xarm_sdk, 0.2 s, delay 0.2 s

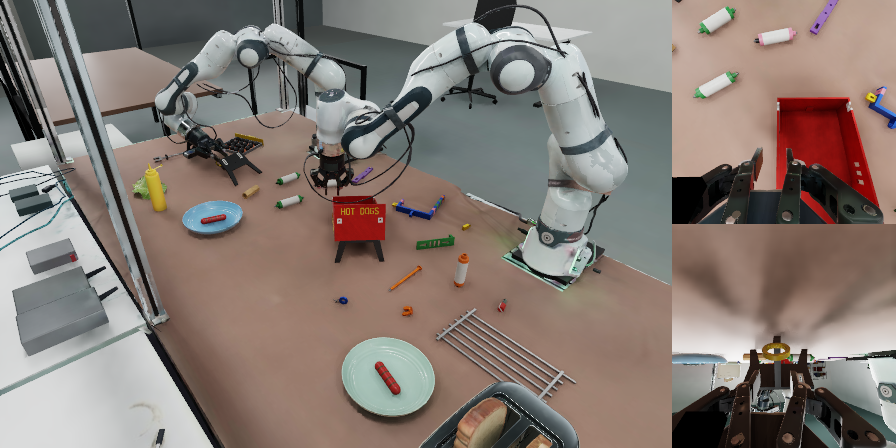R 456 -677 62, -26 90 -36, -96 -27 2, 40. L 371 -40 138, -16 -21 -97, -81 59 1, 30. Camera 1126 908 806, -53 -65 -55, -78 63 0
right.set_servo_cartesian([456.3, -676.5, 62.3, 177.0, 68.9, -77.2])
right.set_gripper_position(408)
left.set_servo_cartesian([371.0, -40.5, 137.5, 179.6, -15.2, -126.3])
left.set_gripper_position(305)

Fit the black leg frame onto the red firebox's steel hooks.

right.set_servo_cartesian([449.9, -658.3, 67.5, 179.6, 68.7, -75.8])
right.set_gripper_position(402)
left.set_servo_cartesian([371.1, -40.5, 137.6, 179.7, -15.2, -126.3])
left.set_gripper_position(304)
